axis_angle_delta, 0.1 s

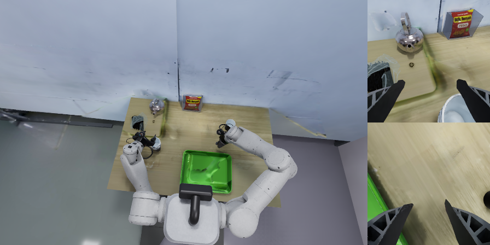R 476 -181 101, 19 24 -95, 85 -53 4, 54. L 454 305 166, 76 -21 -61, -25 -97 3, 82. Camera 12 48 1319, 43 2 -90, 9 -100 2

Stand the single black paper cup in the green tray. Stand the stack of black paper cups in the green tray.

right position: 1.4 -1.6 0.1; rotation: 0.36 -0.45 -0.82 9.1; gripper: 6.1
left position: 0.0 0.0 0.0; rotation: 0.85 0.35 -0.40 0.1
